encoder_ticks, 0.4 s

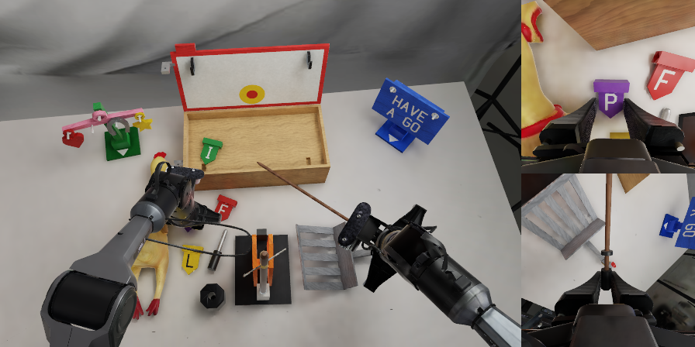R joints 28 83 -56 -19 61 -14, 274 -224 163, 28 -19 -94, 72 -61 34, 14. L joints -18 126 -85 0 50 -4, 407 168 14, 8 -1 -100, -25 -97 -1, 43. Camera 94 30 899, 43 -4 -90, -9 -100 0
2372,2987,1408,1827,2742,1890,14,1843,3487,1078,2046,2621,1997,43

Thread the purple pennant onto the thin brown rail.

2372,2987,1408,1827,2742,1890,0,1844,3474,1065,2042,2638,2000,0
